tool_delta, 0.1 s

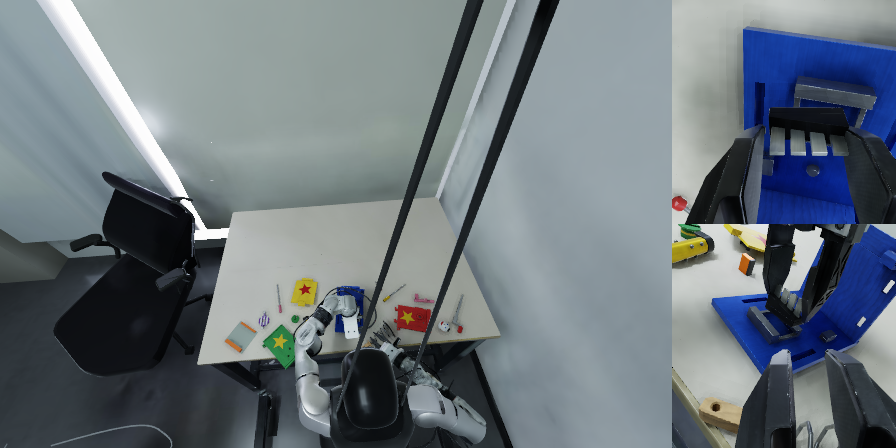R 120 1011 318, -67 19 72, 63 -37 68, 14. L 45 1039 391, 15 99 8, -99 15 -4, 36. Camera 1094, -1 76 65, 100 2 0

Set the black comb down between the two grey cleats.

R500500500500500500499 L495512507484494512485
